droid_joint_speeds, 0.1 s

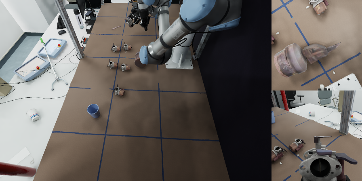R joints 34 -85 108 -21 86 31, 491 -225 240, 62 58 -54, 67 -74 -2, 66. L joints -30 -157 -102 -45 -117 -35, 333 -29 315, -16 6 -98, -52 -85 3, 7. Camera 364 1093 1017, 3 -56 -83, -100 -4 -1

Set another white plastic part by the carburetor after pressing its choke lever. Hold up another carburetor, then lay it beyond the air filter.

[-0.11, 0.14, -0.07, 0.23, -0.24, -0.13, 0.71, -0.15, -0.25, 0.37, 0.03, -0.20, -0.13, 1.00]
